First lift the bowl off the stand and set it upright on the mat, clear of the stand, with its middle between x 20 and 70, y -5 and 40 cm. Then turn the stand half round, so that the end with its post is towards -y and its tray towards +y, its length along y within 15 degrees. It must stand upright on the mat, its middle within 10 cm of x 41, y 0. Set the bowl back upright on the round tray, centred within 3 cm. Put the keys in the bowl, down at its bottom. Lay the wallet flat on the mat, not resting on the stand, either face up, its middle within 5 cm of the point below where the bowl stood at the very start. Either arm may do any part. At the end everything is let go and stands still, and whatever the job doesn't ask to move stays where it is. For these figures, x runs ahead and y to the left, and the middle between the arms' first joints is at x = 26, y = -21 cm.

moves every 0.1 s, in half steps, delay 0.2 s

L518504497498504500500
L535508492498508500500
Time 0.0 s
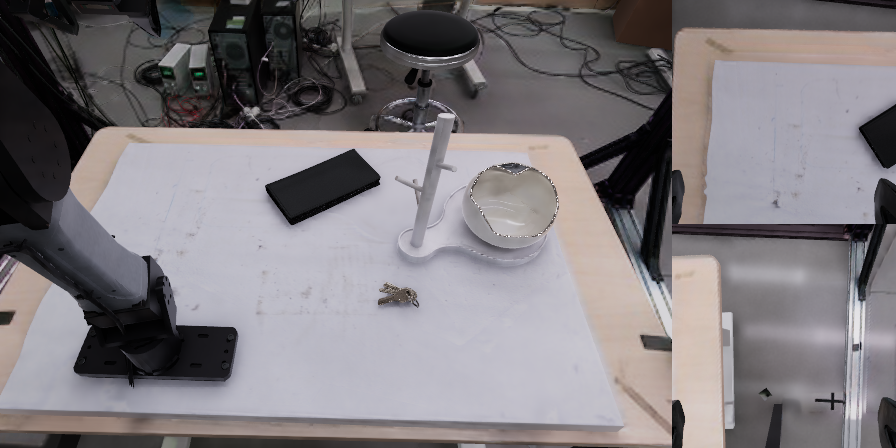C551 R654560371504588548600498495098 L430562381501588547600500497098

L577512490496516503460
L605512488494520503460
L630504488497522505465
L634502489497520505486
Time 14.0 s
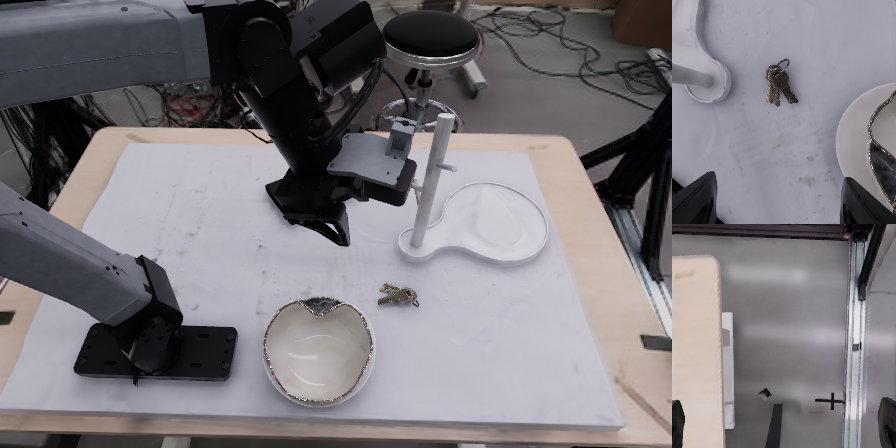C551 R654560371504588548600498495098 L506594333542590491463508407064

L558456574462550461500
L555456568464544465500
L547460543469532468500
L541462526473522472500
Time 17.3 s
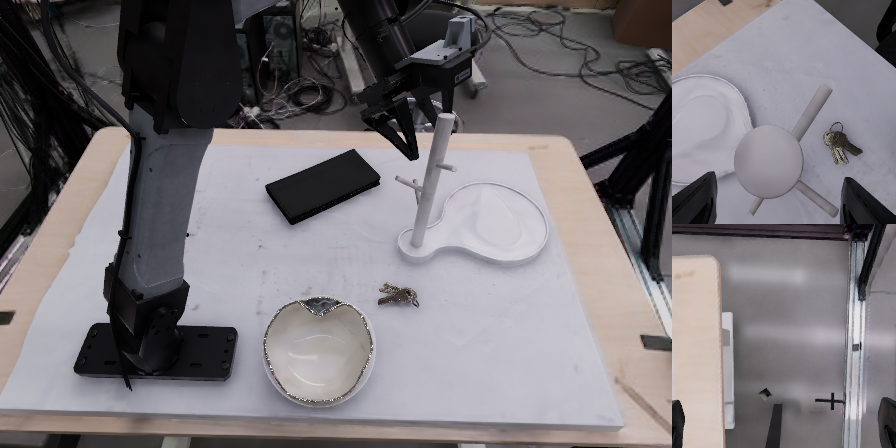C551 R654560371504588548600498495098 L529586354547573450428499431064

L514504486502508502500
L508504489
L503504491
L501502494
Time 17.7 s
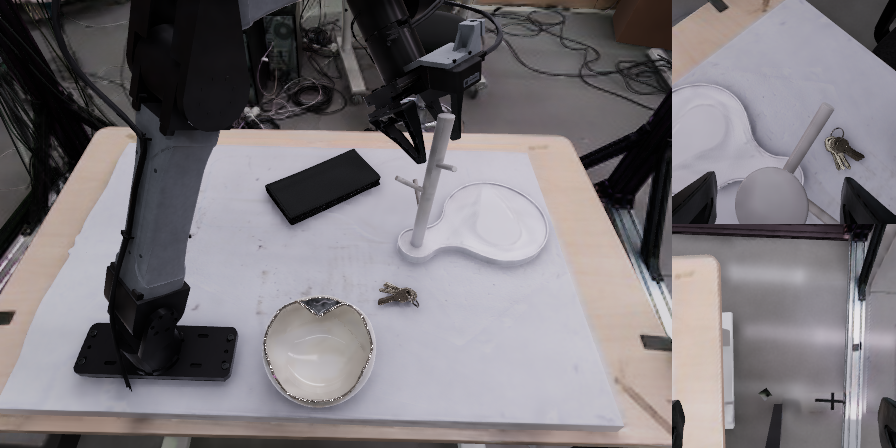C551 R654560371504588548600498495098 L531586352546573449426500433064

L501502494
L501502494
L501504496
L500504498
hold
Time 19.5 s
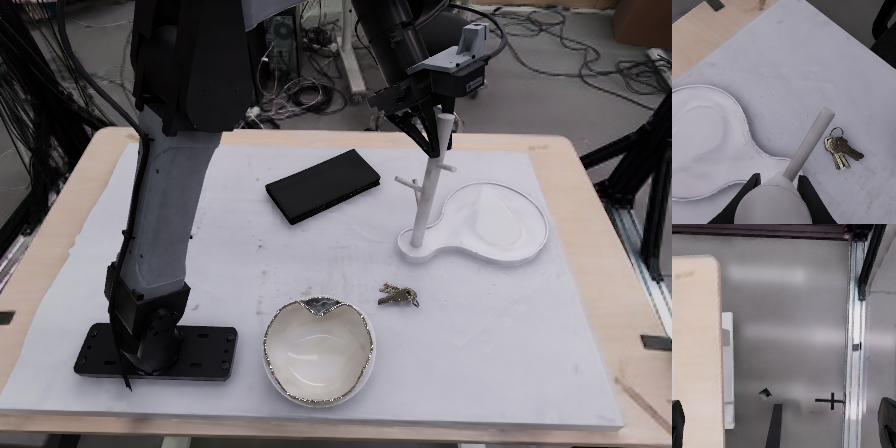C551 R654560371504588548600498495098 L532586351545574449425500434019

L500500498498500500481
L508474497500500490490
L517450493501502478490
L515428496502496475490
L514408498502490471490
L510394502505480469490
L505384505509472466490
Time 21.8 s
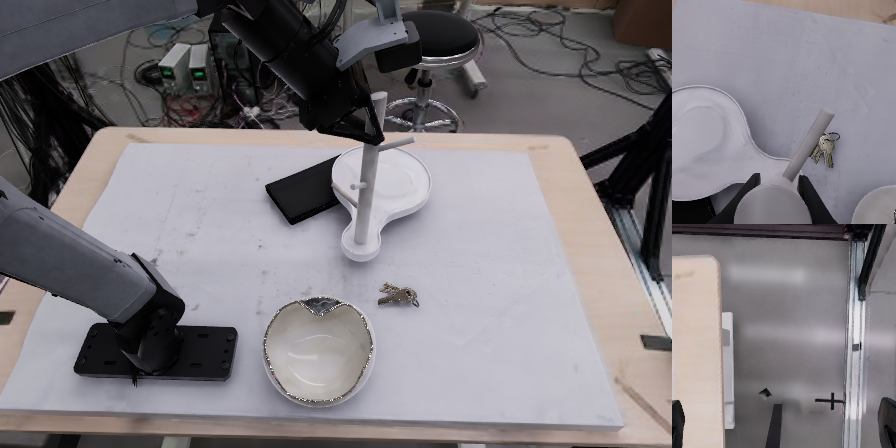C551 R654560371504588548600498495098 L511577349564576505512497401019

L494410550533434463490
L492412550533432463490
L490412550531430463490
L486416553531428463490
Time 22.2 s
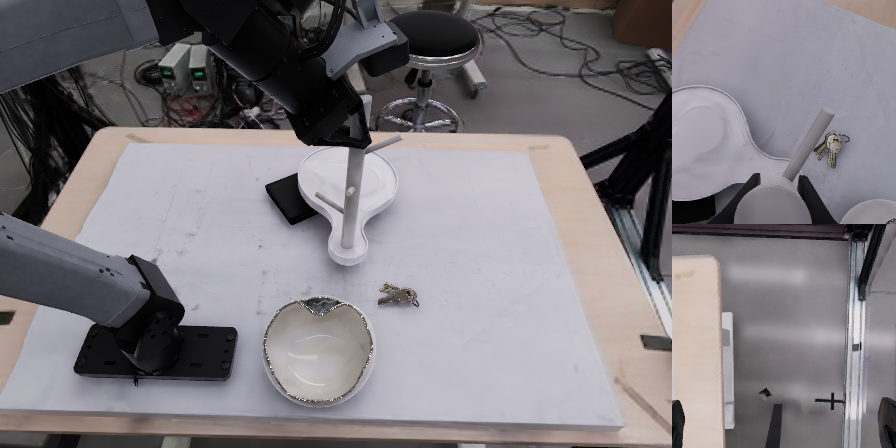C551 R654560371504588548600498495098 L506577348559577522537498407019

L484418553529428465490
L477424550529426467490
L475430548528426469490
L469436545528426471490
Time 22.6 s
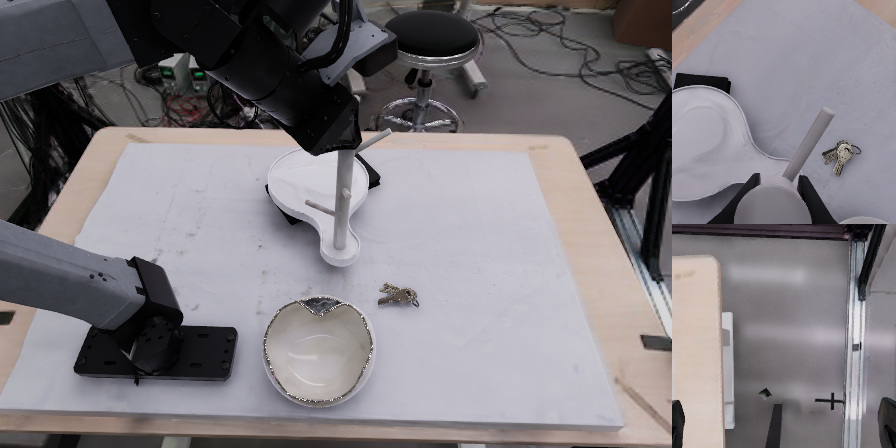C551 R654560371504588548600498495098 L503577348551577538560499420019

L464440544527424476490
L460442545527424478490
L460444545527424482490
L462440544529424481490
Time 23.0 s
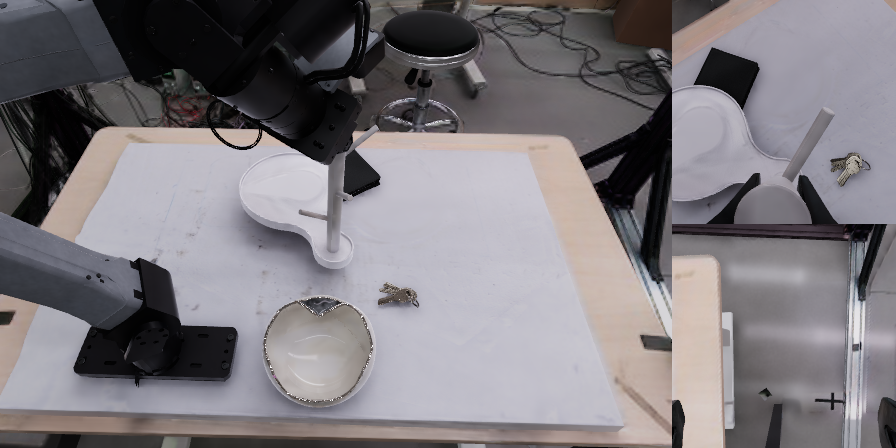C551 R654560371504588548600498495098 L499578348539577550579500439019

L464434544532426483490
L464434542534428483490
L460438541534430487490
L457442537535432490490
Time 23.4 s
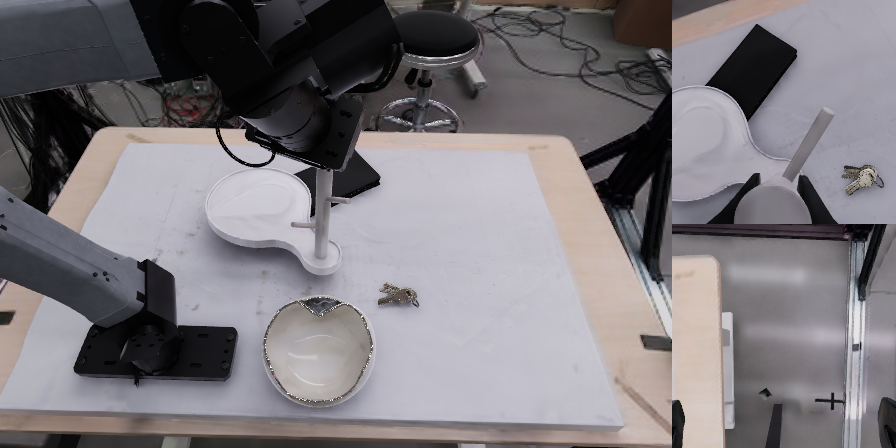C551 R654560371504588548600498495098 L495579347522578558593502463019

L457444535534436495490
L459446535534438497490
L461452534534444497490
L463460532534448499490
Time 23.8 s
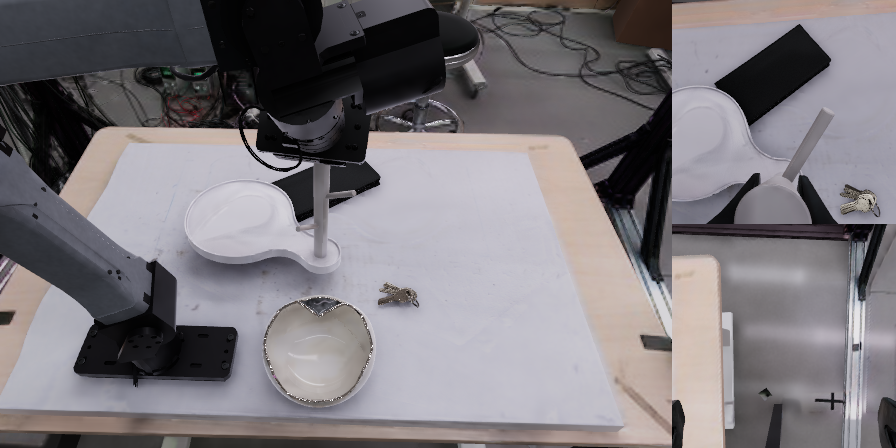C551 R654560371504588548600498495098 L493578348504578562600502490019

L466470532533458501490
L470476531531466503490
L474480530531476505490
L476480530529484506490
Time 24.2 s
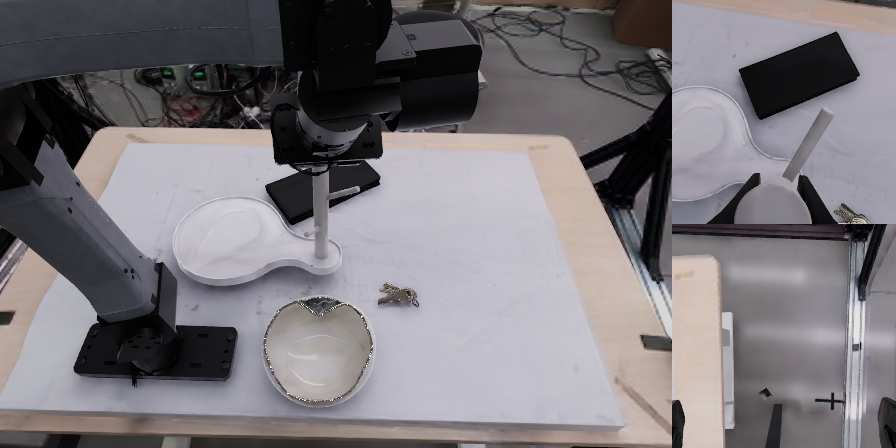C551 R654560371504588548600498495098 L492580348489578562599501515019

L476482530530492508490
L474488530528498510490
L476496528526502512490
L478496528526502510490
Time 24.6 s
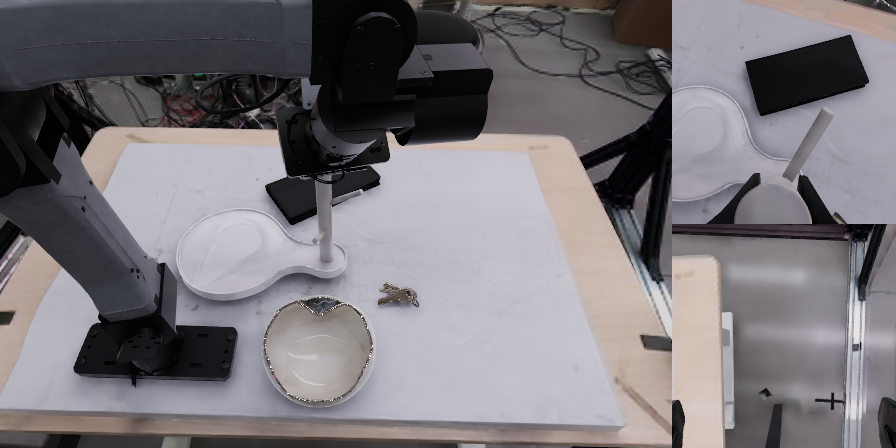C551 R654560371504588548600498495098 L492583348485577562597499525019

L480484527526502508490
L483486523521500505490
L487488518516500501490
L488494516514498500490
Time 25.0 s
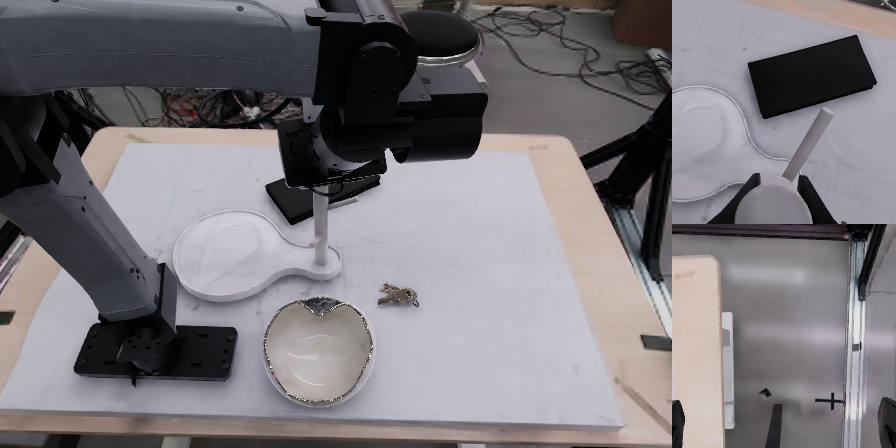C551 R654560371504588548600498495098 L492586348483576563597501525019

L492498515512498498490
L494502513510496496490
L496504511510496496490
L496504511510496496490
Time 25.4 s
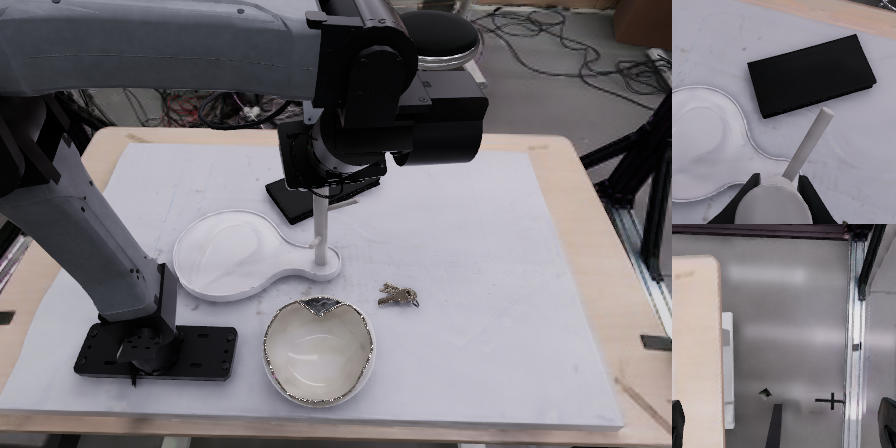C551 R654560371504588548600498495098 L492586348483576563597501524019

L496504511510498496490
L496504513508498497490
L496502513508496497490
L494502513508496497490
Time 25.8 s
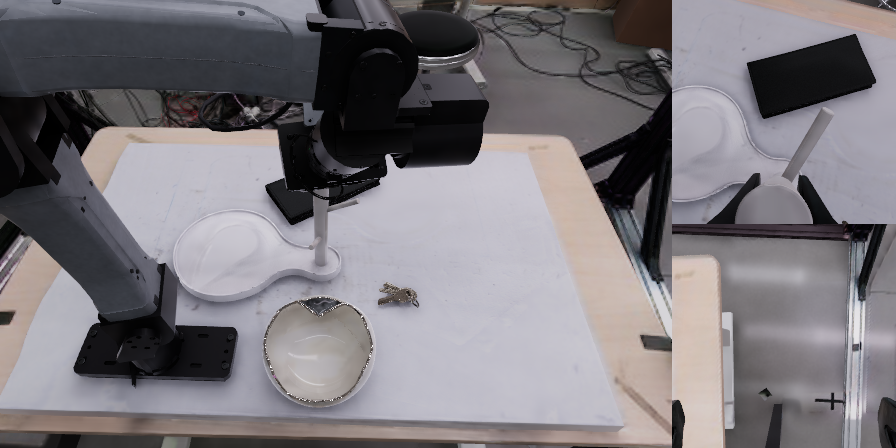C551 R654560371504588548600498495098 L492586348484575564597501524019

L494502513507496495490
L494502511508496497490
L496502511506496497490
L497502509
L497502509
L497500509
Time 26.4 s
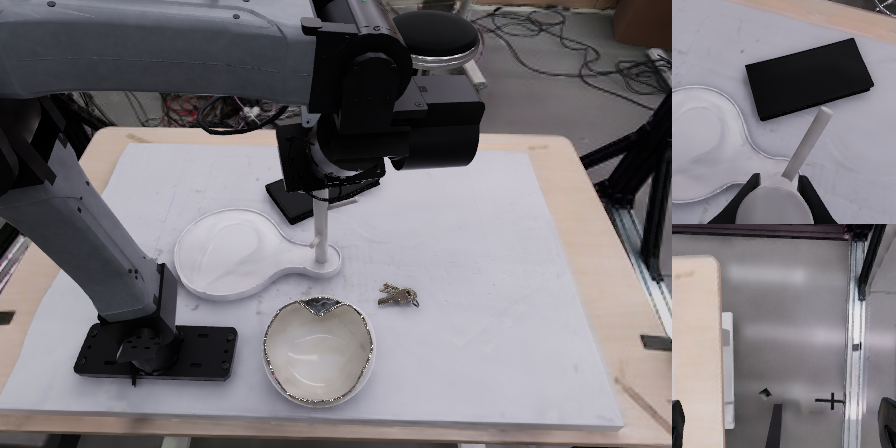C551 R654560371504588548600498495098 L491586348484574565597500524019

L497500507
L497500507
L497500505
L499500504
L499500504
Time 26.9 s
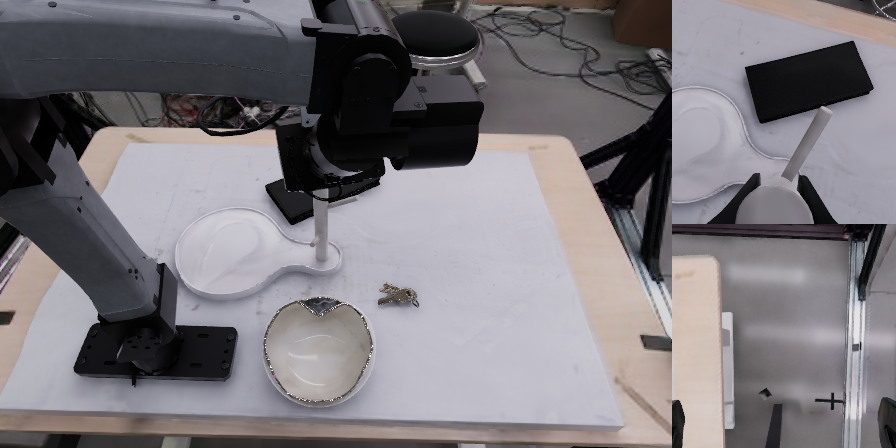C551 R654560371504588548600498495098 L491586349484574565597499525019

L499500504
L499500504
L499500504
L499500504
hold
L499500504
L499500504
L496500501502498500538
L496500499502496500538
L499500482500496500530
L506496463
L518502432489504496500
L528506409480512491500
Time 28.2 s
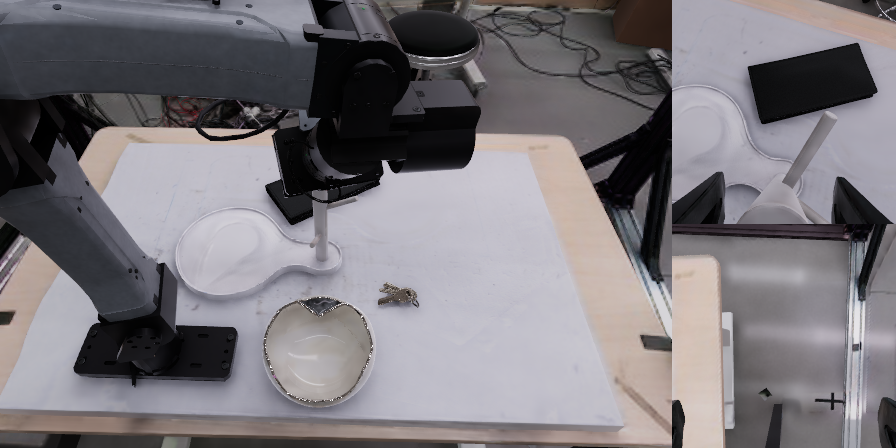C551 R654560371504588548600498495098 L491588348483574565596498527056

L542518382465520481489
L552530364452526475489
L558538355445530470493
L558544353440532465500
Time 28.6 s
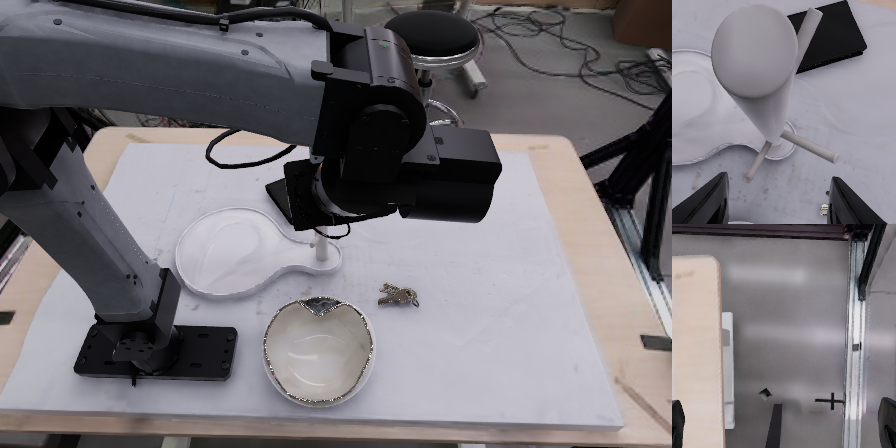C551 R654560371504588548600498495098 L496591336491579560598496519049

L551546362440530469500
L548542369443530470500
L538530395454524479500
L525520417465520485500
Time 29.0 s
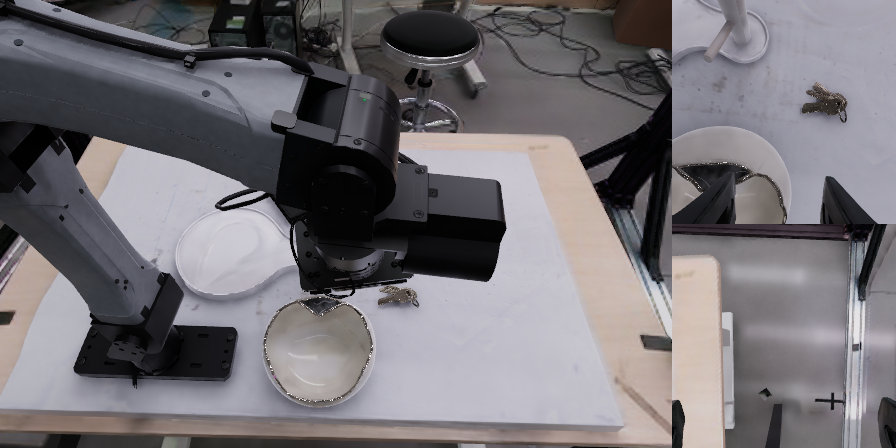C551 R654560371504588548600498495098 L503600317510592539599486507045

L518504445478514489500
L510494462485510492500
L508488472489508494500
L503486477491508495500
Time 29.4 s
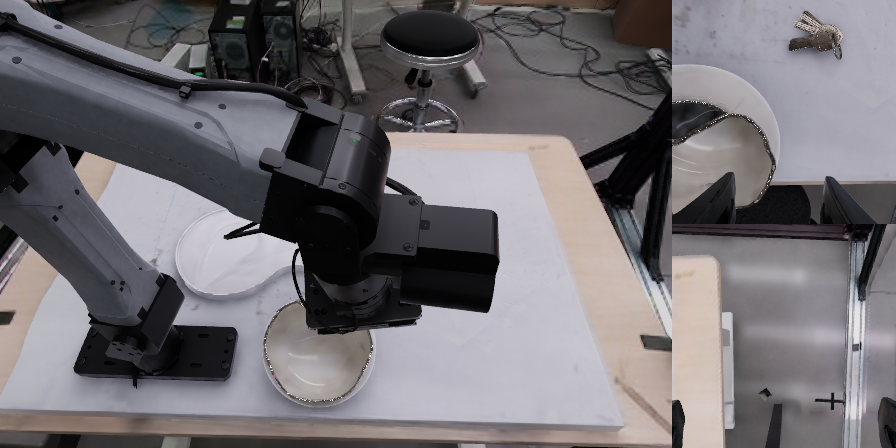C551 R654560371504588548600498495098 L507605308517595525598481503045

L501486480493508495500
L501486482493508497500
L500488484495506497500
L500492490
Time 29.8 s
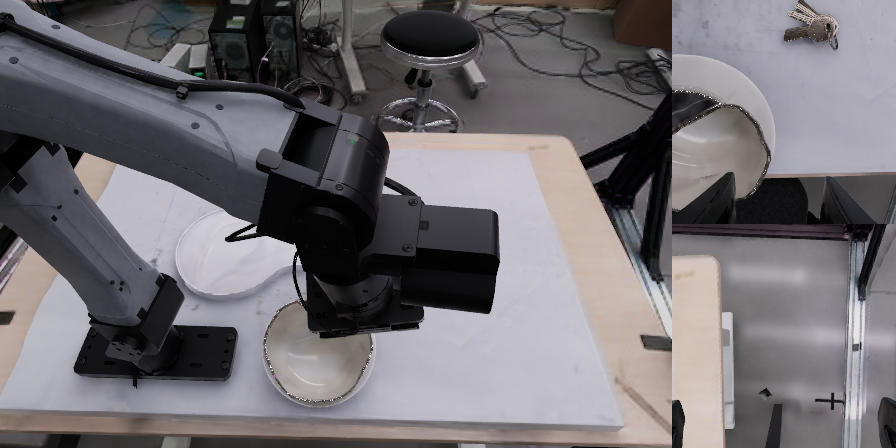C551 R654560371504588548600498495098 L507605306519595523598480502045

L501492494
L502494498
L502494500
L502494502
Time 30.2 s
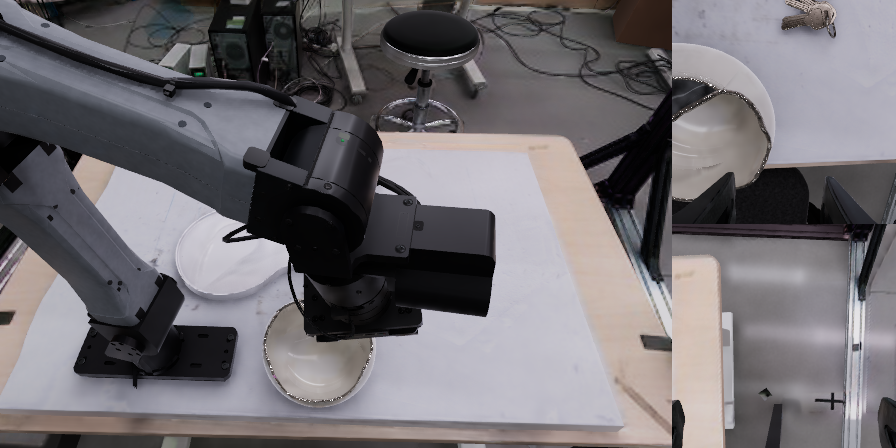C551 R654560371504588548600498495098 L507604305520596521598479501045

L502494502
L500496502
hold
hold
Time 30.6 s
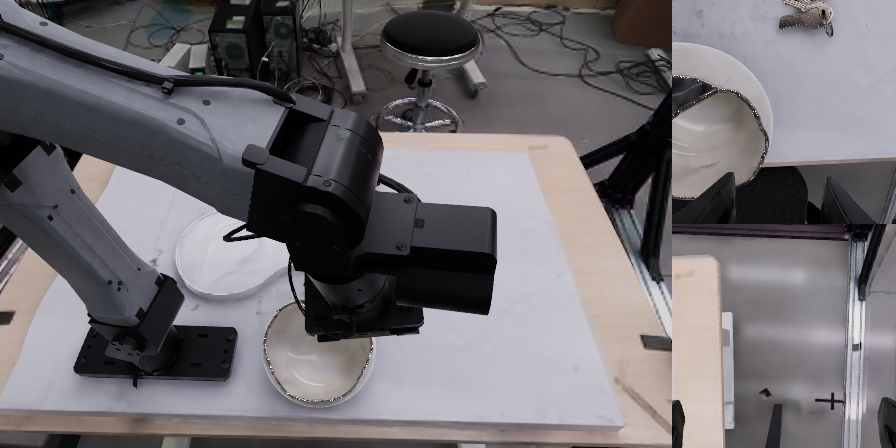C551 R654560371504588548600498495098 L508604305521596521598479501045

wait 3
L506518497500500498500
L511536494499500494500
L511562494
L507580493
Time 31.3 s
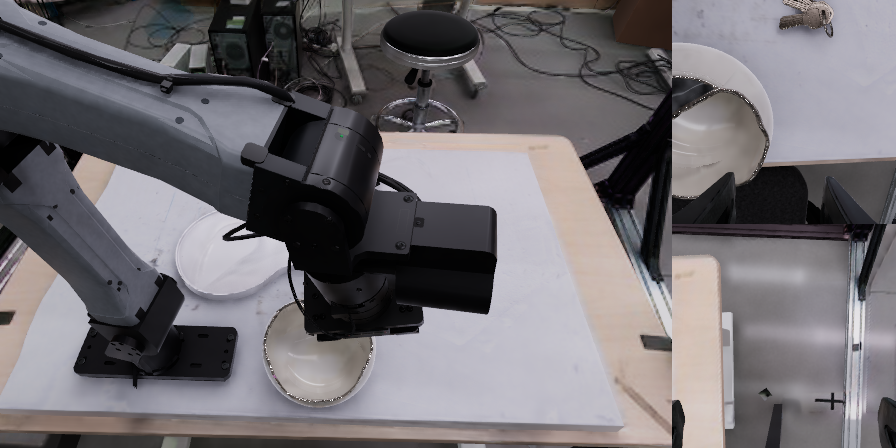C551 R654560371504588548600498495098 L508604304521596521598478501045

L509566493
L516558498
L519552503
L511556508
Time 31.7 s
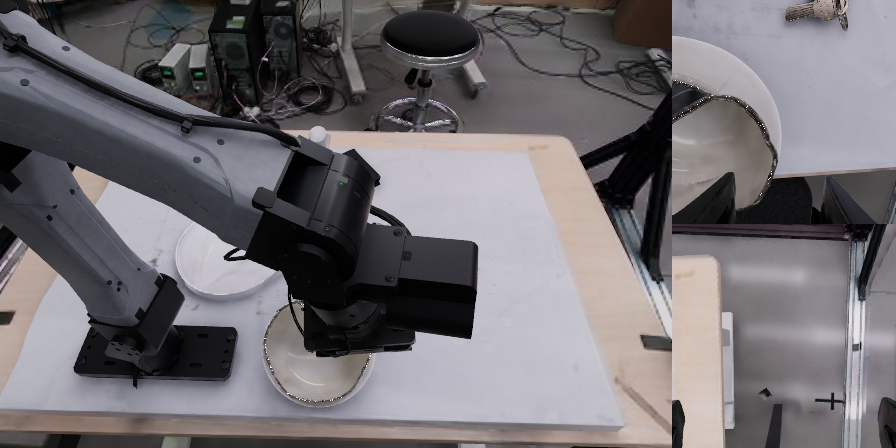C551 R654560371504588548600498495098 L508612304522595520597477500045

L507552509
L505546509
L504542510501500504500
L499540508501500506500
